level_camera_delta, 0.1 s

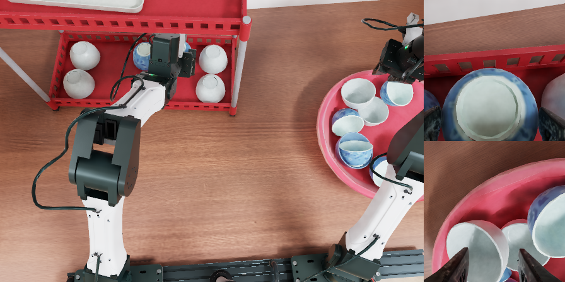R 424 753 435, -10 98 16, 93 15 -34, 37. L -90 823 539, 10 62 78, 99 1 -13, 69. Camera 899, 0 95 33, 100 0 0

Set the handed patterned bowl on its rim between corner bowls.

R518521490494500492499 L499518497500501501459
